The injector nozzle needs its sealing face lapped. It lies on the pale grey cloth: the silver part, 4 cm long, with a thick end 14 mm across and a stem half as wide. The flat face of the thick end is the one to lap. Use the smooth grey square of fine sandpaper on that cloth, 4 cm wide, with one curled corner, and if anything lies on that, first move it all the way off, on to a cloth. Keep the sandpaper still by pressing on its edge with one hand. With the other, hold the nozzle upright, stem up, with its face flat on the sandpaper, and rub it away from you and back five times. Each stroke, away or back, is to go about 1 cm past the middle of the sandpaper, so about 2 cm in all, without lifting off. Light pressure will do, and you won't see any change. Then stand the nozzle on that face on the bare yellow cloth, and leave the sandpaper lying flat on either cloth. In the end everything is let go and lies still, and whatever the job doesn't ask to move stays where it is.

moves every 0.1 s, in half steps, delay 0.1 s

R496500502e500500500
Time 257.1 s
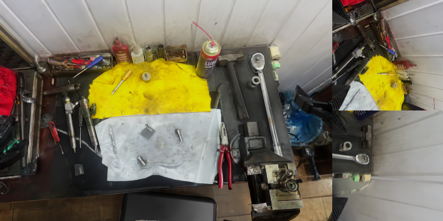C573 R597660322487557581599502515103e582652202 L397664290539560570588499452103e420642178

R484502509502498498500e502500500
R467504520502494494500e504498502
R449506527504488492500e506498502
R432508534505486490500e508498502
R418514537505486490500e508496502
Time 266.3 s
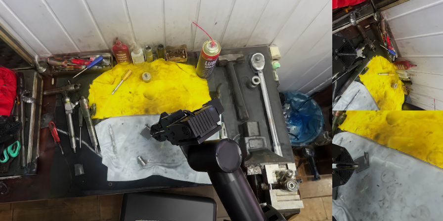C573 R487697292453588505544529415006e557655213 L397664290538561570588499452000e412633170

R486508503475524515494
R486506503475524517494e499498512
R492506500485514511494e521498517
R500508504486514507494
R492508502479520513494
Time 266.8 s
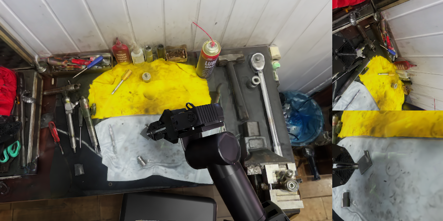C573 R485698293442582498526515405006e557655216 L397664290538561570588499452000e412633170

R492510502475524517494e504498508
R496512502473524518494e515498511
R506510504486512507494
R502504504
hold
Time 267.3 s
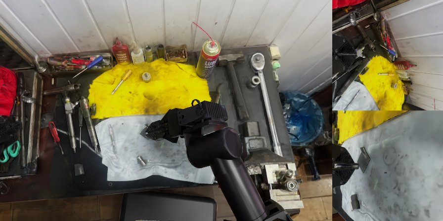C573 R483700293433574494510500400006e557655217 L397664290538561570588499452000e412633171

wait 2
L508502508500500498500e498502504
L529510526501500488500e495508514
L561522551503500476500e490518531
L590534571500500468500e484526545
L619542580496502462500e481530559
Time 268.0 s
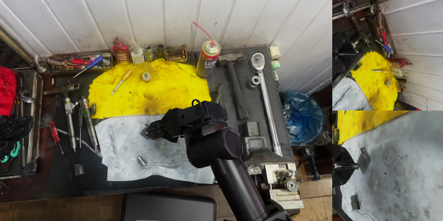C573 R483700293433574494510501400006e557655217 L405667297544556570588489453000e410635174

L644550574488506461500e478532569
L662560561480510461500e478530575
L673566543474512465500e478526579
L671574515467514474500e480520577
L663576485463518482500e480514575
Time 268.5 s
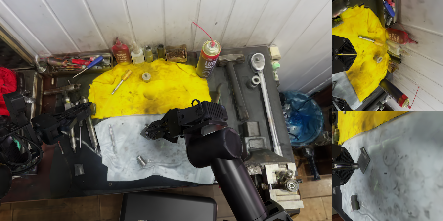C573 R483700293433574494510501400006e557655217 L443684310564549559576453456000e405641191

L642574466463520490500e482510569
L616568452466520498500e485506561
L587558447472518502500e487502551
L560542455480514503500e490500537
L532526470486510505500e495500524
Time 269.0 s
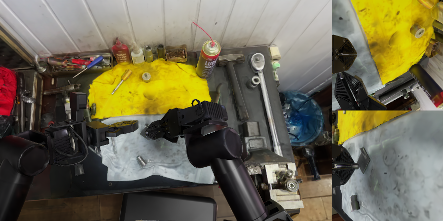C573 R483700293433574494510501400006e557655217 L473702299574559532567436463000e401643205

L514508491496504502500e499500512
L502498504
hold
hold
hold
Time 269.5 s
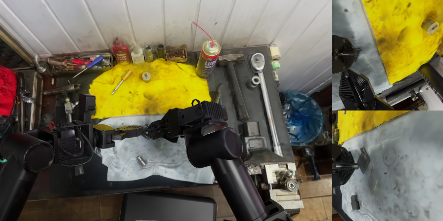C573 R483700293433574494510501400006e557655217 L476704297574562528567436464000e400643208

hold
L502502498
L502504498
L502506496
L500508496
L500508496
L500508496
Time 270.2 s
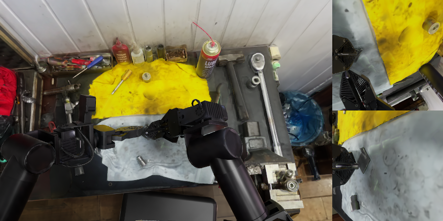C573 R483700293433574494510501400006e557655217 L476705297574561528567436463000e400643207

L500508498
L500508498
L500508498
L500506500
L500506498
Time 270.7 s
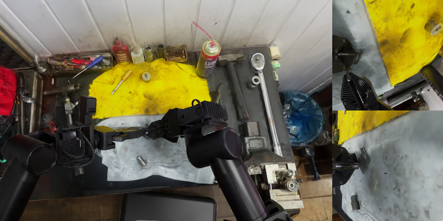C573 R483700293433574494510501400006e557655217 L476707296574561528567436463000e401643207

L500508500
L500510500
L500500500
L500500500500500500500
hold
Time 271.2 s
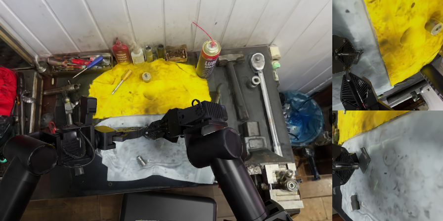C573 R483700293433574494510501400006e557655217 L477707297574561528567435463000e401643207

hold
L500504498
L498506498
L498504498
L498504498
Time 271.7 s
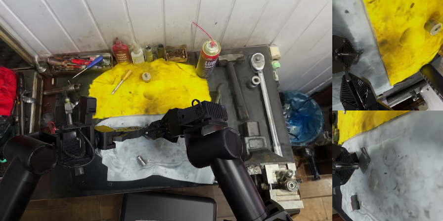C573 R483700293433574494510501400006e558655217 L477707297575560528566435463000e401643207

L498504498
L498504498
L498504498
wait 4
R500504500
R500508500
R502510498e529496512
R502510498e537494516
R506512500
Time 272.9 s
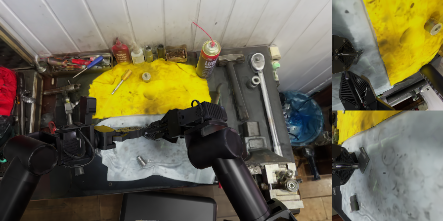C573 R483702293432573494509500400006e560654218 L477707297575560528566435463000e401643207

R500506500
R500506498e527494517
R500506498e535492520
R506508502
R500500500
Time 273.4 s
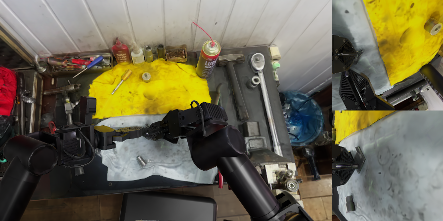C573 R483703293432573494509501400006e566653221 L477707297575560528566435463000e401643207

R500500500
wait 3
R500504500
hold
Re517496509
Re517496509
R504502500
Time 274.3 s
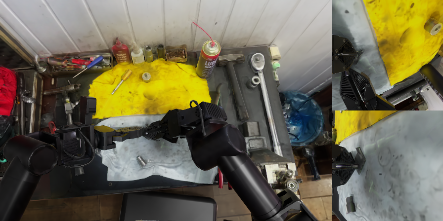C573 R483703293432573494510501400006e568653222 L477707297575560528566435463000e401643207

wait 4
R500504504
R501504510498500500494
R499504520e516486533
R500504528e520482541
R506504530
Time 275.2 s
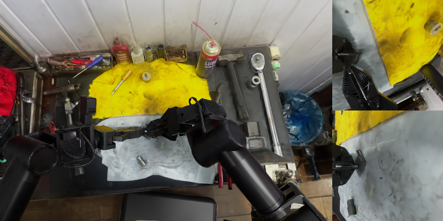C573 R482703295432573493510500400006e569651226 L477707297575560528566435463000e401643207

R504504528
R502504506
R503504488e522496499
R505504474e528496492
R504504468
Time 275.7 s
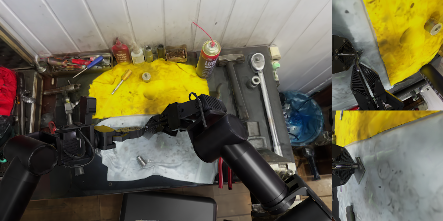C573 R483703298432573494509501400006e572649230 L477707297575560528566435463000e401643207

R500504468
R500504470
R499504490
R499504510
R497504522
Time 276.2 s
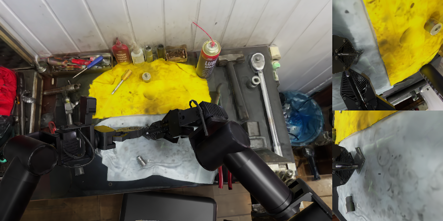C573 R483703293432573494510500400006e574650227 L477707297575560528566435463000e401643207

R498504528
R500504528
R499504526
R502504508
R503504488
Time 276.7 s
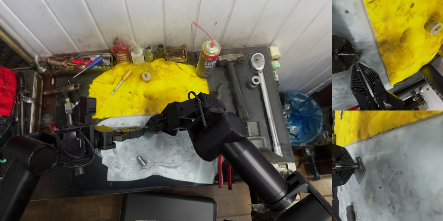C573 R483703298432573493510500400006e572649231 L477707297575560528566435463000e401643207

R505504476
R504504470
R502504470
R500504470
R499504490
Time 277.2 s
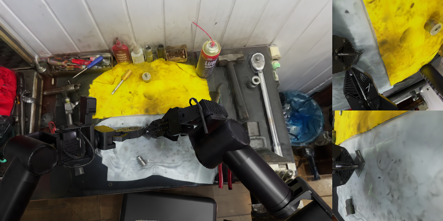C573 R484703294432573494509501400006e574649228 L477707297575560528566435463000e401643207

R499504510
R497504522
R498504528
R500504528
R499504526
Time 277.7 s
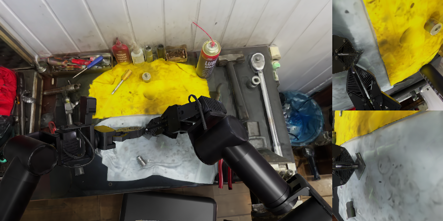C573 R483703297432573493510500401006e573649230 L477707297575560528566435463000e401643207

R502504506
R503504488
R505504476
R504504470
R502504468
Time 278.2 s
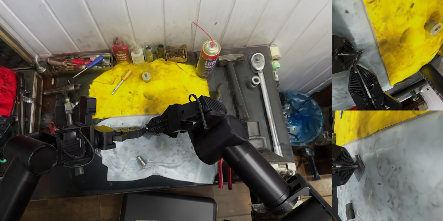C573 R483703296432573494509501400006e573649230 L477707297575560528566435463000e401643207

R500504470
R499504490
R497504510
R497504522
R498504528
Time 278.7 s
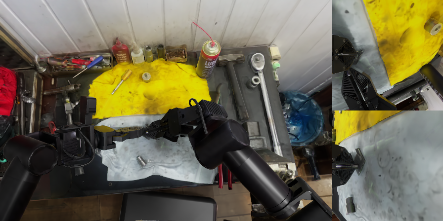C573 R483703294432573493510500400006e574649228 L477707297575560528566435463000e401643207

R500504528
R499504526
R502504506
R505504488
R505504476
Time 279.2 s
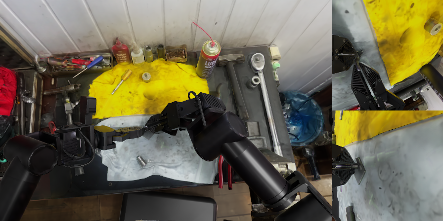C573 R483703298432573494510500400006e572649231 L477707297575560528566435463000e401643207

R502504470
R502504470
R500504470
R499504490
R497504510
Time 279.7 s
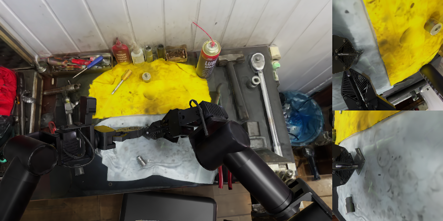C573 R484703293432573494509501400006e574650228 L477707297575560528566435463000e401643207

R497504522
R498504528
R500504528
R501504526
R502504506
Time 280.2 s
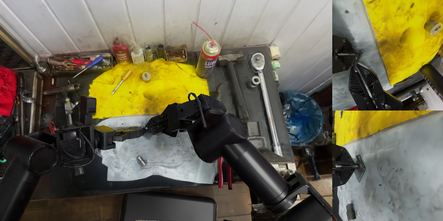C573 R483703298432573493510500401006e573649231 L477707297575560528566435463000e401643207

R503504490
R503504488
R503504484
R503504482
R501504480
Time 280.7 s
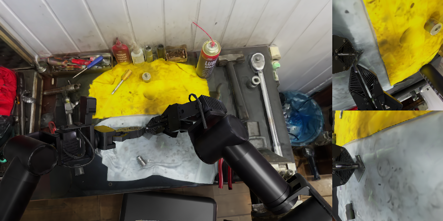C573 R483703297432573494509501400006e573649230 L477707297575560528566435463000e401643207

R501504484
R501504482
R501504482
R499504482
R499504488
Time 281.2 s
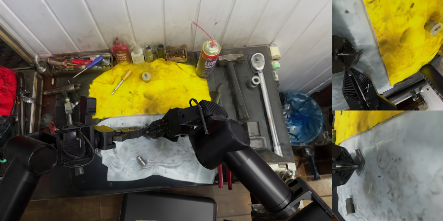C573 R484703294432573494509501400006e574650228 L477707297575560528566435463000e401643207

R500504492
R500504494
R500504494
R500504494
R500504494
R500504494
R500504496
R500494498
R502484498
R502464500
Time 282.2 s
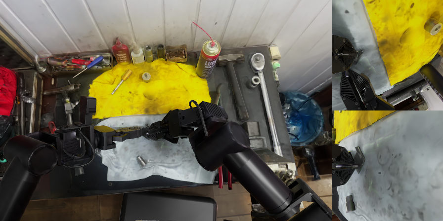C573 R484703292433574493509500400006e575650227 L477707297575560528566435463000e401643207

R498446506
R494460508
R497480510
R498492506
R498492506
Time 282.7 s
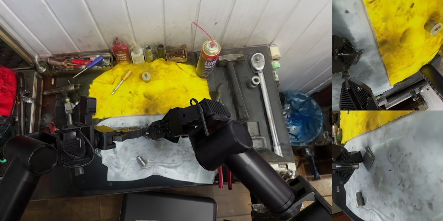C573 R484697292433574493510499400006e575649228 L477707297575560528566435463000e401643207

R498492506
R498492506
R498494504
R498496502
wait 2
R503502522500506500494e494500506
R516510571502516500494e483496521
R531520623502528498494e472490540
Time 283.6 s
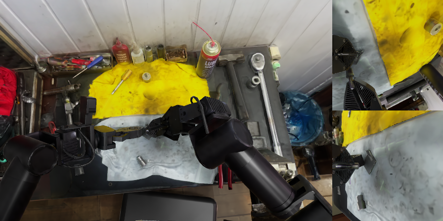C573 R484697296432574496507500400006e574649229 L477707297575560528566435463000e401643207

R540522642500534500494e465486548
R537516626500532502494e466486546
R527510583498522502494e478488531
R510504534498508500494e489494515
R498500508
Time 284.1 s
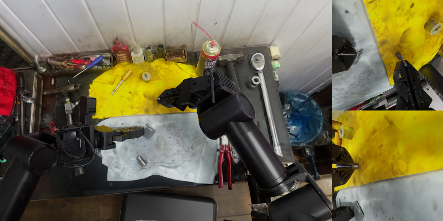C573 R492701323433574511483500401006e568646238 L477707297575560528566435463000e401643207

hold
hold
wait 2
R500506498
R500508498
R500510498
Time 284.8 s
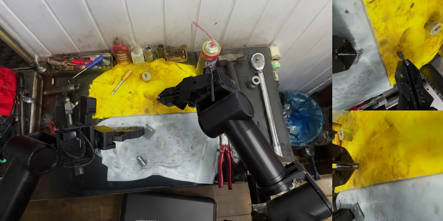C573 R492701323434574511483499401006e567646239 L477707297575560528566435463000e401643207

R500510500
R498510498
R498508498e510496503
R498506498e512496503
R506508502
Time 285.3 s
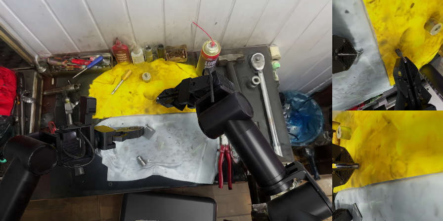C573 R492703323433573511483499401006e568646239 L477707297575560528566435463000e401643207

R502508500
R500508500
R500508498
R500500500
hold
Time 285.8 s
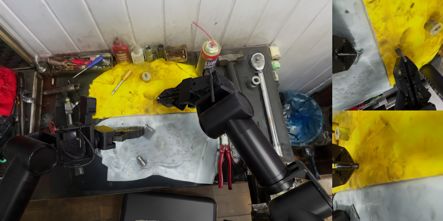C573 R492704324433574511483500401006e568646239 L477707297575560528566435463000e401643207

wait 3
R500502498500500500524
R500502500500500500524
R500488500500500500520 L500492500
R500472500500500500508 L500482498502500498500
R500432502 L478444497502500498524
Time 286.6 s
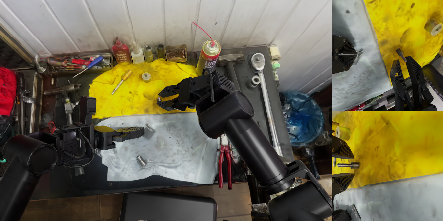C573 R492702323433574511483499401028e568645240 L476707296574561528567435463000e400643207

R502400504 L458410498502500498524
R500428508 L466434508506498500520
R500474508 L488476507504498500507
R506502502 L504494500
R504502502 L504492504
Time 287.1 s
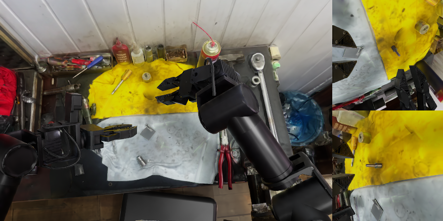C573 R492689323433574511484500401029e570644242 L470696295574561529567435463023e396639204

R504502502 L506490504
L506490504
L504492504
L500496504
L500496502
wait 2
